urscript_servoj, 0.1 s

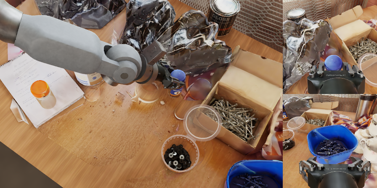R joints -121 74 72 135 20 -33 -37, 292 -353 138, 77 19 -60, 24 -97 0, 102. L joints 145 47 -82 -102 -115 13 -24, 600 82 153, 59 -33 -74, -49 -87 0, 50. Camera 122 -78 953, 39 26 -88, 55 -84 0
servoj([-2.1134, 1.2872, 1.2549, 2.3479, 0.3408, -0.5808, -0.6518]) # right
rq_move(0) # right
servoj([2.5295, 0.8272, -1.4247, -1.7762, -2.0079, 0.2333, -0.4238]) # left
rq_move(129) # left

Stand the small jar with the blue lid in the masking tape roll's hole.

servoj([2.4146, 0.7346, -1.4397, -1.8581, -2.0784, 0.3158, -0.4774]) # left
rq_move(233) # left
